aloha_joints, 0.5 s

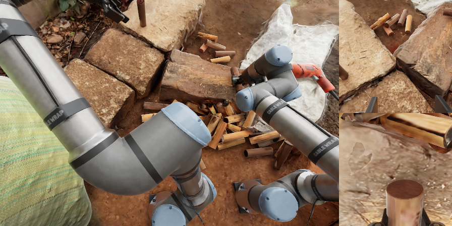R joints -75 -97 -115 -51 87 -161, 537 -220 146, 13 -1 -99, 8 100 0, 36. L joints -59 -119 -42 -117 56 104, 699 295 453, 19 -54 -82, -95 -32 0, 67. Camera 190 234 924, 29 -11 -95, -12 -99 7
[-1.033, -2.077, -0.738, -2.040, 0.978, 1.815, 0.77, -1.312, -1.693, -2.006, -0.883, 1.523, -2.813, 0.42]

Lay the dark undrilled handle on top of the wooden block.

[-1.033, -2.077, -0.738, -2.041, 0.978, 1.815, 0.77, -1.312, -1.702, -2.017, -0.864, 1.523, -2.813, 0.00]
